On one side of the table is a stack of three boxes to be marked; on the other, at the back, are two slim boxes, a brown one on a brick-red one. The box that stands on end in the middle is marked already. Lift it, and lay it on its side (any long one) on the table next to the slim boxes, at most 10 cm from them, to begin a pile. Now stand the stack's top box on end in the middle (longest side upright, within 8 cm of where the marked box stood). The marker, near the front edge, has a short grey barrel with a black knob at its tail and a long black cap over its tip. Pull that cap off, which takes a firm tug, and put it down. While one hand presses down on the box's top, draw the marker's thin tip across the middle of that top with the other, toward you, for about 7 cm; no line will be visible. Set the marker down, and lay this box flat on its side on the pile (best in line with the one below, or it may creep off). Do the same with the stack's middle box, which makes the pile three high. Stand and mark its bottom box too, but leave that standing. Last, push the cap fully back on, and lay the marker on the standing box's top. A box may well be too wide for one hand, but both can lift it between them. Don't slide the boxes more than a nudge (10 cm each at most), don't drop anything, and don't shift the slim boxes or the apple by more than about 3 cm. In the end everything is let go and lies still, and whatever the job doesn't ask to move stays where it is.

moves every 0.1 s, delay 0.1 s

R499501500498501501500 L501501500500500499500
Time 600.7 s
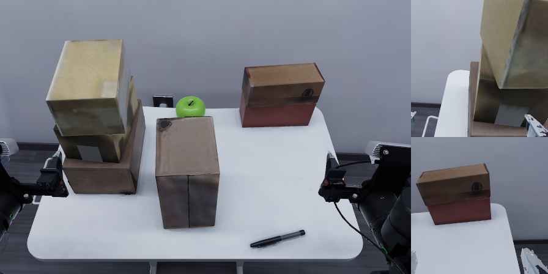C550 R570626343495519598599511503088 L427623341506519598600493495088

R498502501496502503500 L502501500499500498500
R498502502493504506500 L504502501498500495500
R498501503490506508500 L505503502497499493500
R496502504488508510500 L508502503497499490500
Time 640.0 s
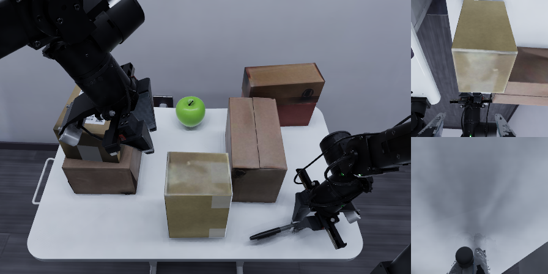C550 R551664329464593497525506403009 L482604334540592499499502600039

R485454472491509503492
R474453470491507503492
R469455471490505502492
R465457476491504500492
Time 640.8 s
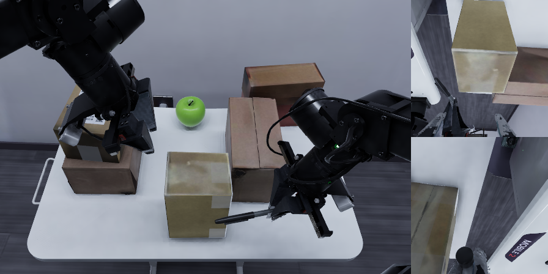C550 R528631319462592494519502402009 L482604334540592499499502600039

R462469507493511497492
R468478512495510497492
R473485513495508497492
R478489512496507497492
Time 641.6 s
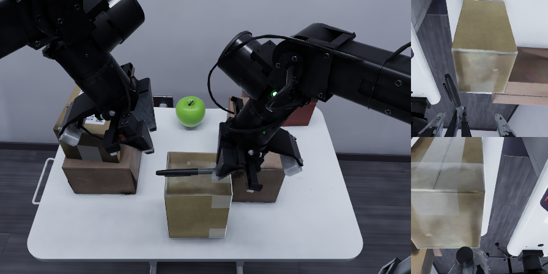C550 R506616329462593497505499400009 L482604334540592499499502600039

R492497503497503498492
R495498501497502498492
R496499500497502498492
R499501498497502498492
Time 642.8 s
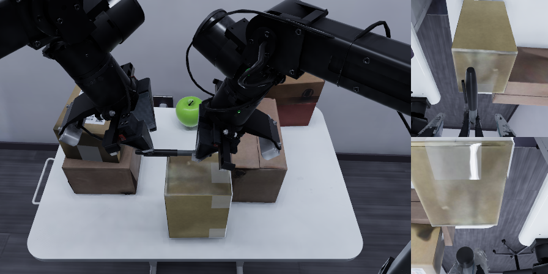C550 R499613334462593498501499400008 L482604334540592499499502600039

R503502495497501499492
R503502495497501499492
R503502496497501499492
R503502495497500499492
R503502496
R502501496
R502501496
R502501496
R502501496
R502501497
R502501497
R502501496
R501501496
R501501496
R501501496
R501501496
R501501496
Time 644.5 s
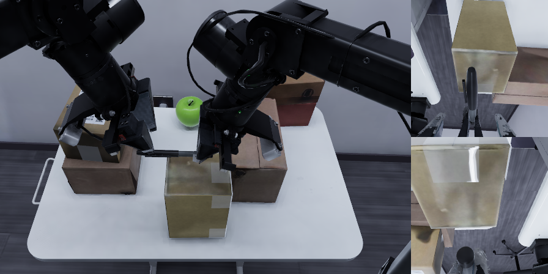C550 R500613333463593497501498400009 L482604334540592499499502600039

R501501497
hold
hold
L501505499
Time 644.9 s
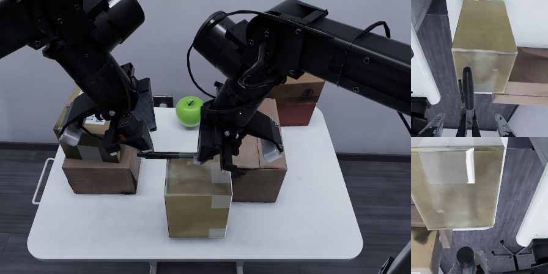C550 R500613333463593496501496400009 L482604334540592499499502600039

L503510498
L505516498
L507519498
L506517499
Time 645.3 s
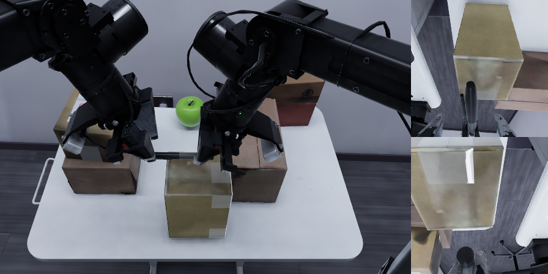C550 R500613333463593496501496400009 L482610333539592497499503600039

L506514500
L504506501
L503501501
L502499501501500499462
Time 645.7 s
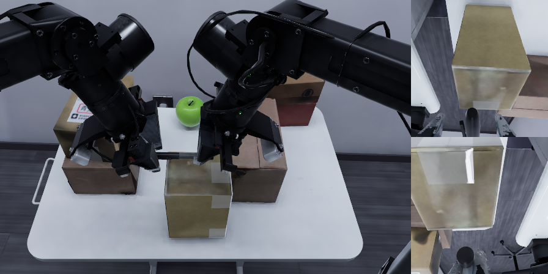C550 R500613333463593496501496400009 L483614332539592498499503600039

L501500501501500499462
L501500501501500500477
L501499500501500500489
L501499500500500500489
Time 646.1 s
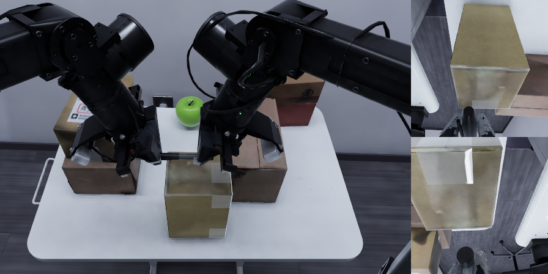C550 R500613332463593496501496400009 L483614333539592499499502600012

L501500500500500500489
R505502503501502497492 L496501502501499502490
R510504504502502495492 L491503504502498505490
R516506506503503492492 L486505505503498508490
R521507507504504489492 L482507506504497510490
R525508508505504487492 L477508507504496512490
R529509508505505485492 L473509507504495515490
R533510508505506483492 L469510507504495516490
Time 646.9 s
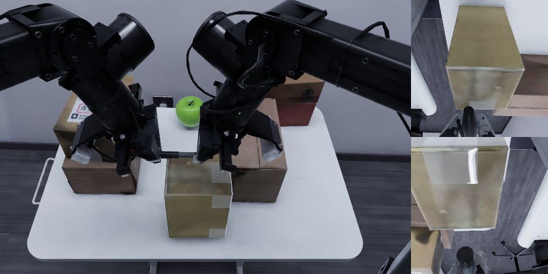C550 R500613333464593498501498400008 L483614334538592502499499600012

R537511508504506482492 L466511507504494518490
R538511508504506481492 L466511507503494518490
R540511508504506480492 L463512507504494519490
R543512508504507479492 L460512507504493521490
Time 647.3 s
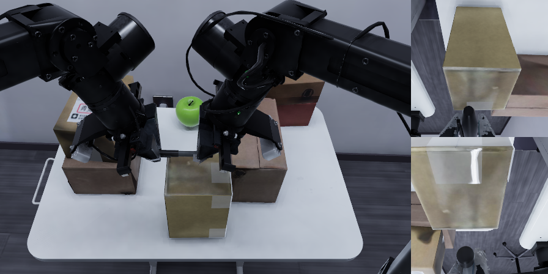C550 R503614335469595501500501400009 L480615335532595505497496600012

R544513507504507479492 L459513507503493521490
R523505504503504489492 L480506502501497510490
R508500502502501496492 L493502501501499504490
R506500501501501497492 L495501501501500503490
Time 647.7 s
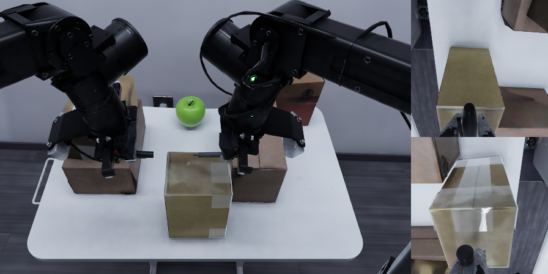C550 R512617337484599505495504400009 L471617336518598508493494600012

R504499500 L497501500
R503499500
R503499500
R502499500
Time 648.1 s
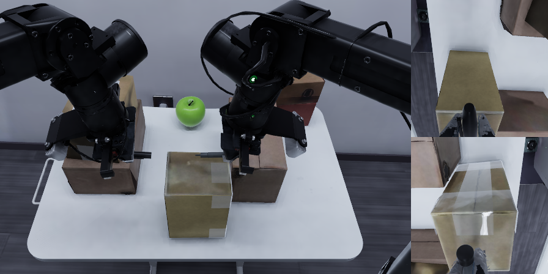C550 R513617337485599505494505400008 L471617336517598508493493599012

R502499500
R502499501
R502499501
R502499500
R502499500
R502499500
R502499500
R502499501
R502499500
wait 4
R501499501502498499492 L499501500
R500499502503497498492 L498503500
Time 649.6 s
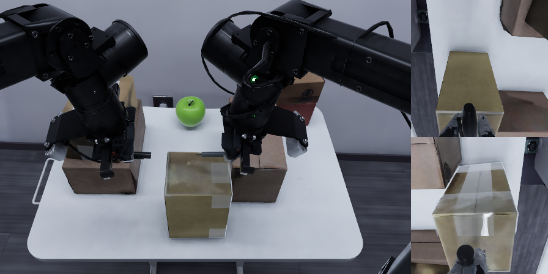C550 R513617337485599506494505400008 L471617336517598508493493600012

R499500503507493497492 L494508499499500499490
R498500504510489496492 L492511499
R498500506513486495492 L489516497500501497490
R498500507515485494492 L487519496500502496490
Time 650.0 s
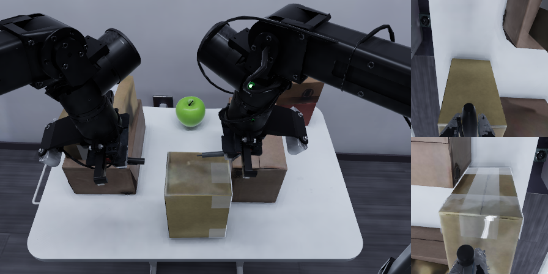C550 R513617338489598515506516401008 L466622334516598507492494600012

R498499508516485494492 L486522496499502496490
R498498509516485494492 L484524497499502496490
R497498509516485494492 L484525497500502495490
R497499509516485493492 L484525496500503495490
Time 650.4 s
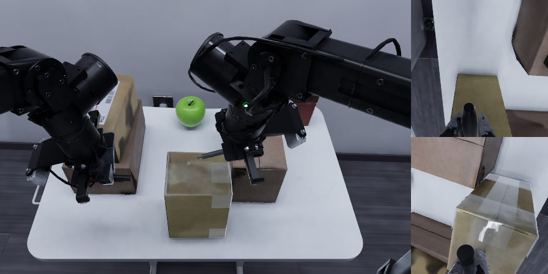C550 R512617340491594534528535411008 L458633331521598504493497600012

R496498509516485493492 L485525496500503495490
R496497509516485493492 L484525496500503496490
R496496509516485493492 L484525496500503496490
R496497509516485493492 L484525496500503495490
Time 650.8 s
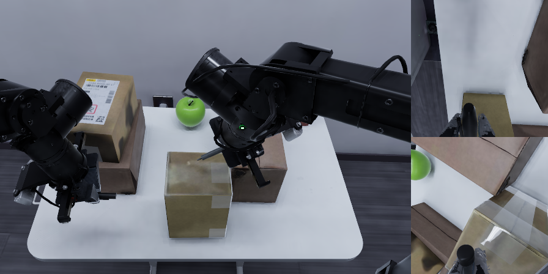C550 R512616341491587549547547425008 L450643327524597502494499600012

R496496509517485493492 L484526496501503495490
R495495509517485493492 L484526495501503495490
R495494509517485493492 L485526496501503495490
R495494509517485493492 L485526497501503495490
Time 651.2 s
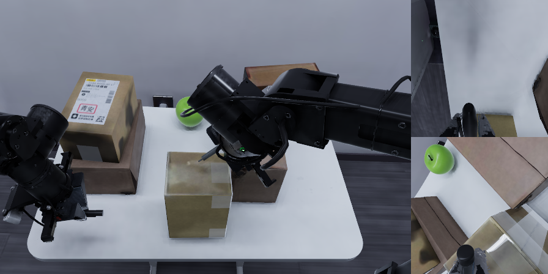C550 R511616343487577562564555446008 L443654324529596501495501600012

R494494509517486493492 L485527497500503495490
R494494509517486493492 L485527497500503495490
R495494507511491496492 L493516500501503496490
R495493506512491496492 L496514501501503497490
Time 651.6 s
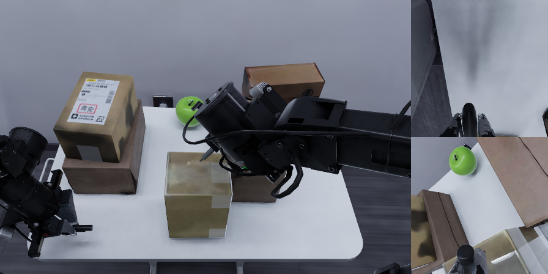C550 R510615345482569570574557464008 L438662322532595499497502600012

R495494506513489495492 L495517501500502496490
R495494505511491496492 L495514499500501497490
R494493506512491496492 L499510501
R495493506514489494492 L501511502
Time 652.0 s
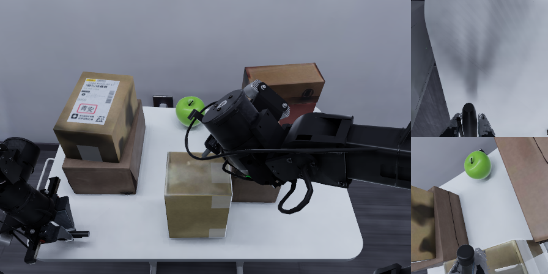C550 R509615346476561576580556480008 L436667322534594499498502600012

R494493506517487493492 L501513501
R493491506516487494492 L501511501
R494491505512491496492 L501507501
R494492504510492498492 L501506501
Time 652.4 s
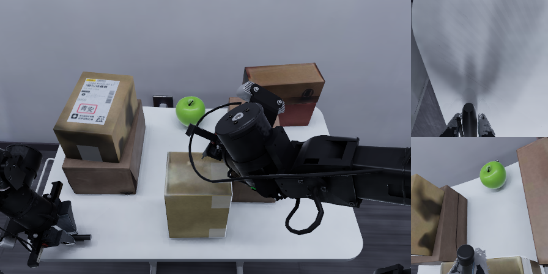C550 R508614347469550581586551501008 L436671322535594499498502600012

R495494503509492498492 L502507501
R494494503509492497492 L502508501
R494493503508493498492 L502507501
R495494502507494499492 L502506500
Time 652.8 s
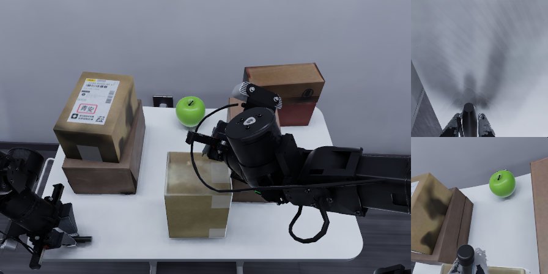C550 R507614347464544582588546513008 L436673322535594499498502600012

R495495502505496500492 L502504500
R496495502503498501492 L502502500
R497496501 L502501500
R497498501 L502501500
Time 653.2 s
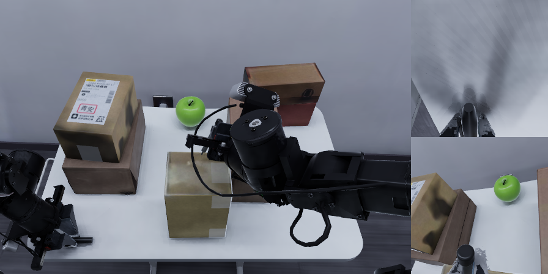C550 R506613347462542583587545517008 L436674322534594499498501600012

R497498501 L502500499
R497497501 L502500499
R497497501 L502500500
R497497501
R498497501 L502500500
R498497502 L502500499
R498498501 L502500500
R497498501
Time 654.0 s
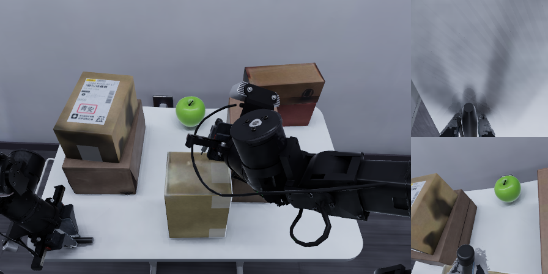C550 R506613347462541583587546518008 L436674322535594499498501600012

R498498501
R498498501
R498498500
R498498500
R498498501
R498498501
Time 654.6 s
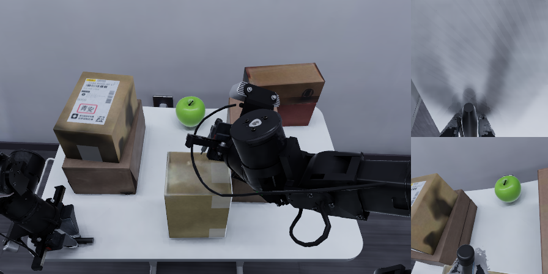C550 R506613347462541583587546518009 L437674322536593499499502600012

R498498501
R498498501
R498498501
hold
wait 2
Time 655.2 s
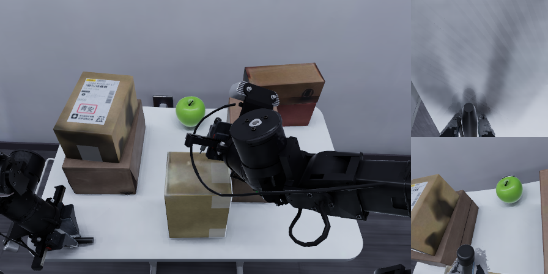C550 R506612348461540583587546518009 L437674322536593499499502600012

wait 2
L500500500500500500517
L500500500500500500517
L500500500500500500513
hold
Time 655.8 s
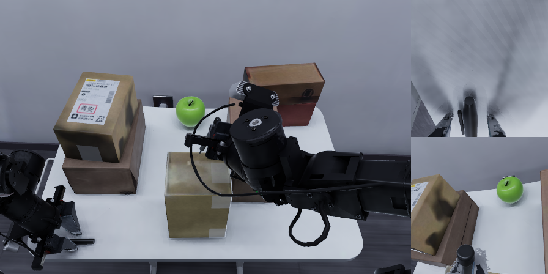C550 R506612348461540583587546518009 L437674322536593499499502600028

hold
hold
hold
L500495500
L500490500
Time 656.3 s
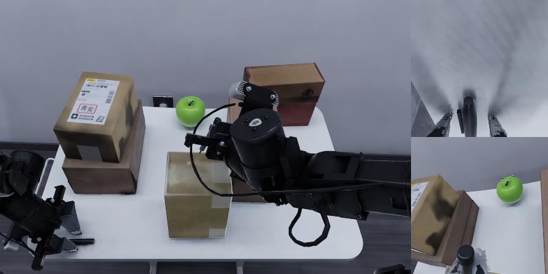C550 R506612348461540583587546518009 L437674322536593499499501600028

L500484499
L501481497
L509475497500500498500
L517471497501500497500
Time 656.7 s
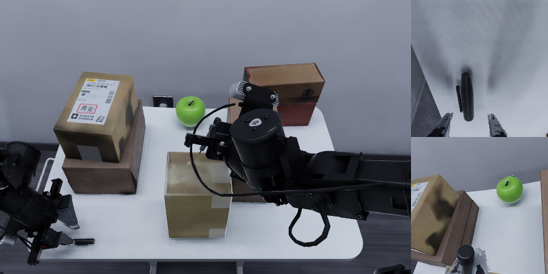C550 R506612348461540583587546518009 L437667323536593501499499600028

L514479497500500497500
L516481499500499497500
L522478502
L527472505502499497500
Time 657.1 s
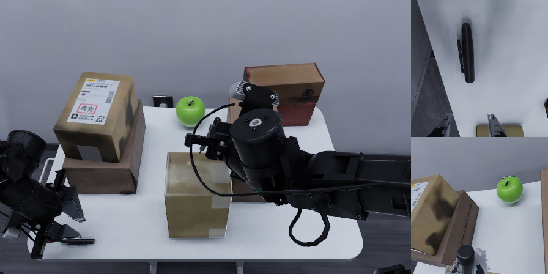C550 R506612348461540583587546518009 L444658324539592503501497600028

L526473505501498497493
L526474505500498498493
L526474506501498498495
L526474507501498498492
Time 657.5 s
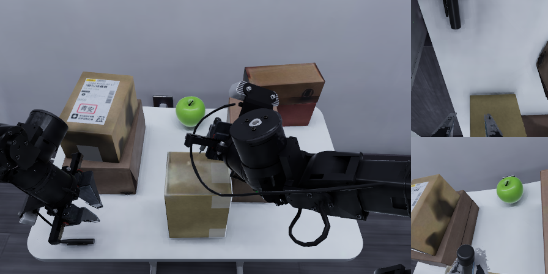C550 R506612348461540583587546518009 L456647327543590506501493600020

L526474507501498499493
L526475507501499499500
R499500500 L526476507501499499494
L526476507501498498494
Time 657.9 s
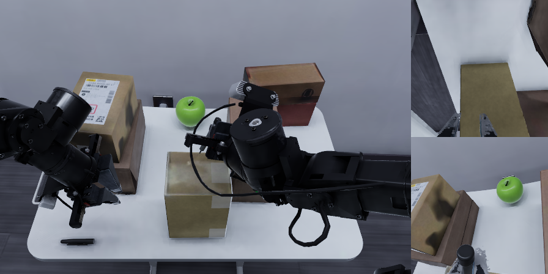C550 R506612348461540583587546518009 L466638330545589507502491600012

L526476507502498498500
L528477508502498498493
L529478508502499498493
L530479508503499497500
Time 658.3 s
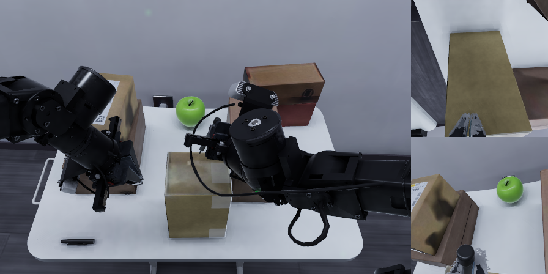C550 R505612348461540583587546518009 L478628333548587510502488599000

L531485508503498497500
L531491508504498497500
L523494508503498498500
L511503506503498499500
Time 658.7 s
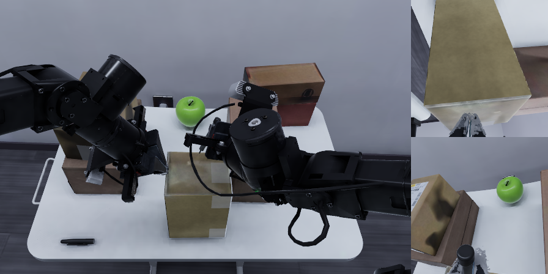C550 R505612348461540583587546518009 L488626335550586512501486599000

L504511505
L501510503
R500500500 L501508503
L500508503501499500500
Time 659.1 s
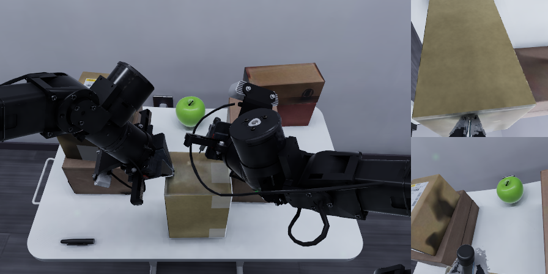C550 R505612348461540583587546518009 L488630336550586513500485599000

L499508502
L497507501500498502500
L495509500500498504500
L492511500499498505500
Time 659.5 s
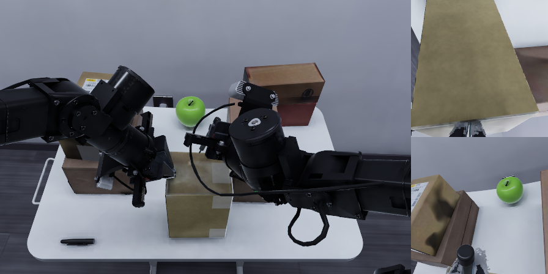C550 R505612348461540583587546518009 L488631336551585513500485599000

L492510500499498505500
L491512499499498506500
L489514498499498507500
L489513499499497507500
L489513499499497507500
L489513499499497507500
L489513499499498507500
L489513499499497507500
L489513499499497507500
L489513499499497507500
L488513499499498507500
R499506503 L488513500499498507500
R498512505501499500492 L489513499499498507500
R498518505502498499492 L489513498499498507500
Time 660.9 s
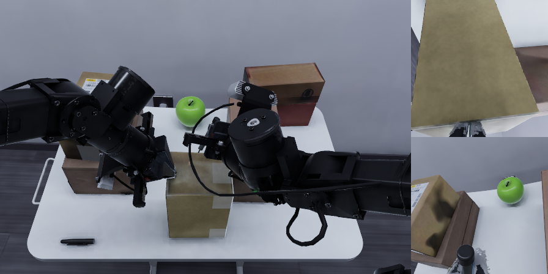C550 R505614349461540583587546518009 L489631336551585513500485599000

R498520503501497499492 L489513498499498507500
R498518501500497498492 L489513499499497507500
R499516498499497498492 L489513499499497507500
R500514497498497498492 L489513499499498507500
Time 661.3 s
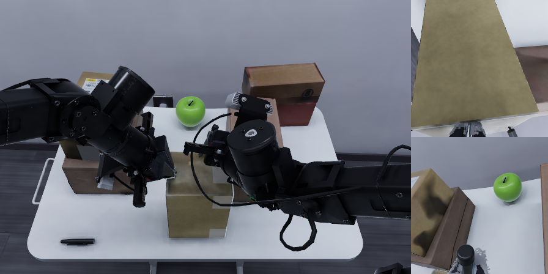C550 R505620350461539583587545520009 L489631336551585513500485599000

R500514496498497497492 L489513499499498507500
R500514496497497496492 L489513499499498507500
R501513496497498496492 L489513499499497507500
R501513490497497496492 L489513499499497507500
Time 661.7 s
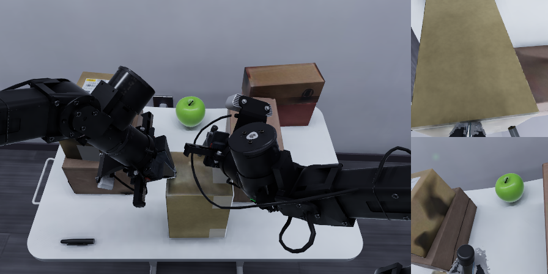C550 R505620350460538583586546520009 L489631336551585513500485599000

R501513484497497496492 L489513499499497507500
R500513477497497496492 L488513499499498507500
R500513474497497495492 L488513499499498507500
R501513474497498495492 L489513498499498507500
